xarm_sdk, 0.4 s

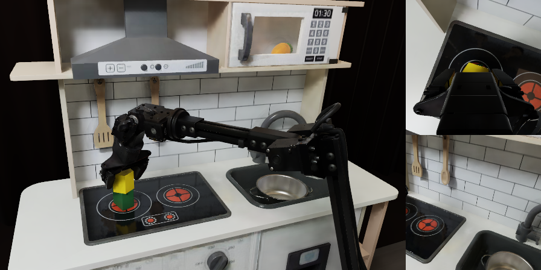R 383 226 70, 44 14 -89, 30 -95 0, 49. Camera -199 332 394, 84 -39 -37, -41 -91 4
arm.set_servo_cartesian([383.1, 226.2, 70.2, -180.0, -27.5, 17.4])
arm.set_gripper_position(831)

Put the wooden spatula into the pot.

arm.set_servo_cartesian([380.2, 225.7, 80.6, -180.3, -27.8, 17.6])
arm.set_gripper_position(850)
